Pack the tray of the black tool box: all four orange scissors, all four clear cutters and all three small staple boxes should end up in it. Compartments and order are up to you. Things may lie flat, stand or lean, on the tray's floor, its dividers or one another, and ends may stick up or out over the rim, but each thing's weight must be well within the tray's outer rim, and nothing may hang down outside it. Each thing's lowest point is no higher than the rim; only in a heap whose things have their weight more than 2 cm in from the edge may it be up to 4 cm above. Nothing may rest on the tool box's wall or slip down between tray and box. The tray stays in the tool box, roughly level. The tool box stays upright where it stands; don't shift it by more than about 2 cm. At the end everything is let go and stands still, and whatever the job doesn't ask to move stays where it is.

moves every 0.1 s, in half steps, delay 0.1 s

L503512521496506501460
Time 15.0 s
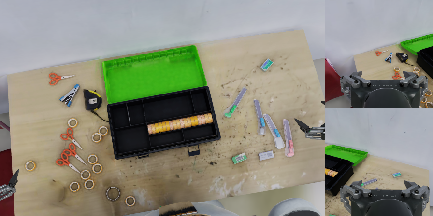C574 R610773327455557569584502554102e611743194 L384770283514558580598502481102e433742159

L505522543491512503460
L507528558489516504460
L507532560489518504460e413478537
L505526547491516505462e429476529
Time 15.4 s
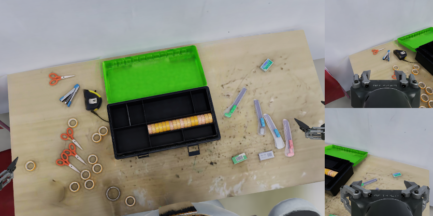C574 R610773327455557569584502554102e611743194 L385774293520563575596503472056e421741164

L503528547489516506475
L505534558489520506489
L504526549491516505500
L501530545489516506500
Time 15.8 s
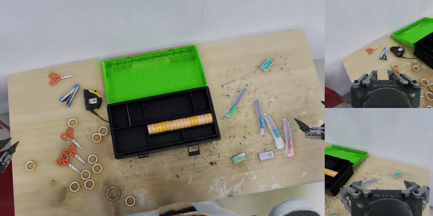C574 R610773327455557569584502554102e611743194 L387779303526569568591505460025e407737172

L503534555486520510500e423462565
L501522545491516507500e439464551
L502526541491518507500
L504534553488522510500
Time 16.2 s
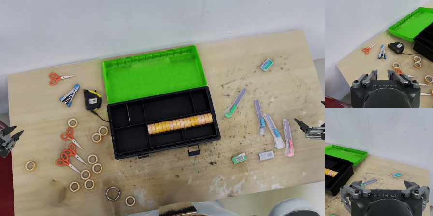C574 R610773327455557569584502554102e611743194 L388785314531576558584506447025e393730185

L499522542492516509500
L500526540492516509500
L504534551490522513500
L500518540494516509500
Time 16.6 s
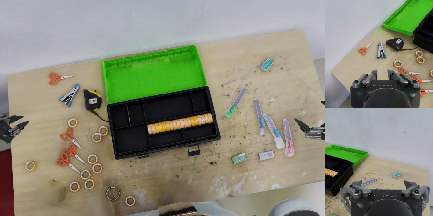C574 R610773327455557569584502554102e611743194 L389790322533580549577508436025e385726197

L500522540492514509500
L502532551490522513500
L503518545494516509500
L501522543494514509500
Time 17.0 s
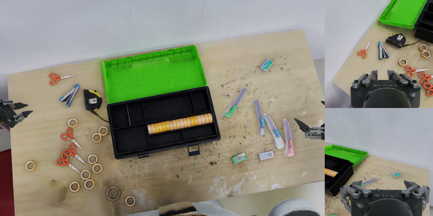C574 R610773327455557569584502554102e611743194 L390795333532586539565511424025e382726216

L504530553494522513500e507504584
L507522544497516508500e504498565
L500524540494514509500
L500532553494522513500
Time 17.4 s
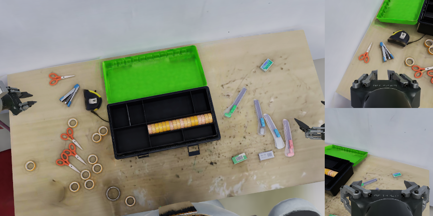C574 R610773327455557569584502554102e611743194 L391800343529590532554513416025e384727230

L511522548496518510500
L499526542496514512500
L500532553496520514500e522488576
L510526552496518510500e523486573
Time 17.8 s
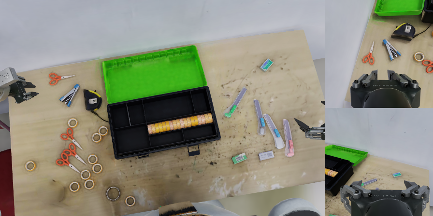C574 R610773327455557569584502554102e611743194 L392806353525593526539515409025e389728245

L496528548498514512500
L496534550498516512500
L506532550498516510500
L497520532499508506500
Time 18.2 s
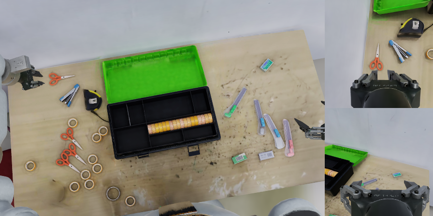C574 R610773327455557569584502554102e611743194 L394811364520595522525517405025e395726260

L493522517499504504500
L494526515
L504526515500502502500
L498520512500502502500
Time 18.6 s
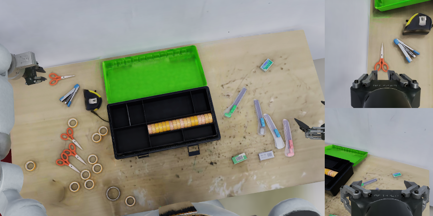C574 R610773327455557569584502554102e611743194 L394815369519596521521517404025e400725267

L496516510e513488522
L497514508500502502500
L497512506
L501510506
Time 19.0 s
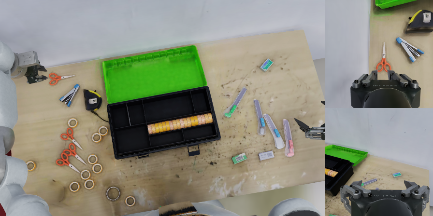C574 R610773327455557569584502554102e611743194 L394819371518596521519518403025e402724271

L499508508
L497510508500502502500
L499508504
L500504502
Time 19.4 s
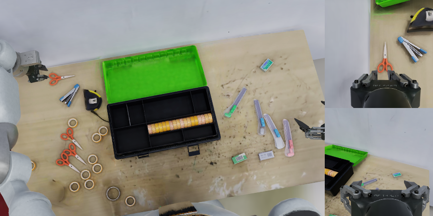C574 R610773327455557569584502554102e611743194 L394821373517596521518518403025e405724273

hold
hold
hold
hold
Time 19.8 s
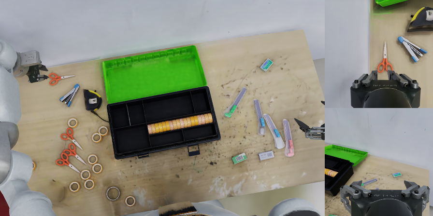C574 R610773327455557569584502554102e611743194 L394821373517596521518518403025e405724274

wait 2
L520516503500502500500
L536528504500506500500
L535528499
L515528496
L507530497498502500500
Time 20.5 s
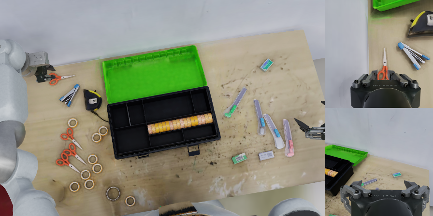C574 R610773327455557569584502554102e611743194 L400825374518596521515518403025e408725275

L511530498
L506520499
L500514498
L500514498
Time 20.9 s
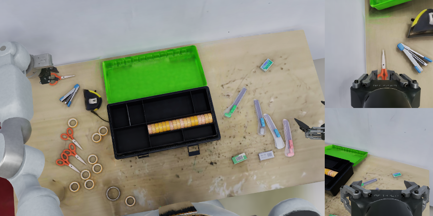C574 R610773327455557569584502554102e611743194 L401830374518596520514517402025e412726278

L500514498
L498512500
L498512498
L500512498
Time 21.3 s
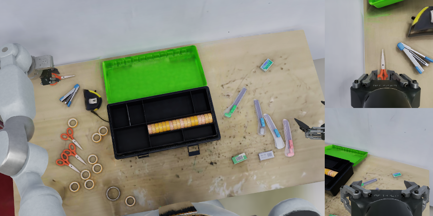C574 R610773327455557569584502554102e611743194 L402833374518596520514517402025e414726280

L498510498
L498504498
hold
hold
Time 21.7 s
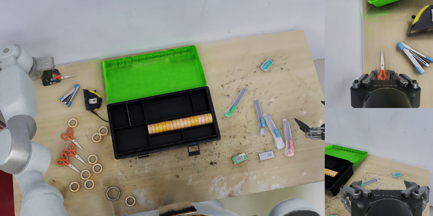C574 R610773327455557569584502554102e611743194 L402834374518596520514517402025e415726280

hold
L498502500500500500475
L498504500500500500475
L500502500500500500486
L500502498500500500486
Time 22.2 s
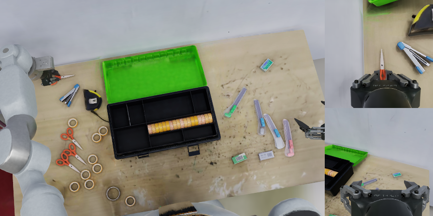C574 R610773327455557569584502554102e611743194 L401834374518596520514517402015e415726280

L500490498500500500486
L500478498
L504454503
L508438503
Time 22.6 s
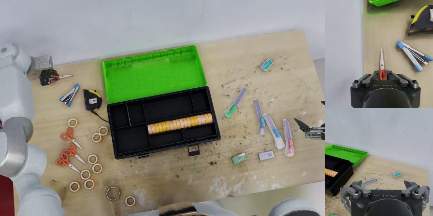C574 R610773327455557569584502554102e611743194 L401832373518596519514517402015e413726279

L507426505
L509424506
L509454506
L507484505
